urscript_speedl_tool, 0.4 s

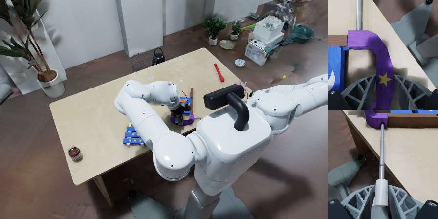R 345 1081 786, -70 71 5, 8 0 100, 17. L 101 1074 764, 31 95 -2, -8 0 -100, 23. Camera 1099, 0 78 62, 100 0 0

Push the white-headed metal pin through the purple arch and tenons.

speedl(in_tool([0.016, -0.001, 0.014, 0.00, 0.00, 0.00]), a=5) # right
rq_move(255) # right
speedl(in_tool([0.000, 0.000, 0.000, 0.00, 0.00, 0.00]), a=5) # left
rq_move(255) # left
